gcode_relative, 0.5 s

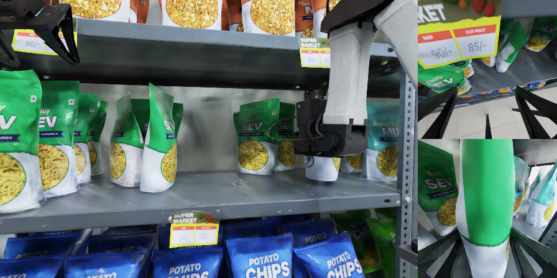R 380 -366 122, 69 -72 -5, -72 -69 -2, 76. L 199 278 277, 83 -15 -54, -18 -98 0, 97. Camera -150 64 156, 99 -16 -3, -16 -99 0

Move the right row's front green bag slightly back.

T1 G91 G1 X0.6 Y0.0 Z0.4 A0.0 B-0.2 C0.0 S71.4
T2 G91 G1 X0.0 Y0.0 Z0.0 A0.0 B0.0 C0.0 S98.2
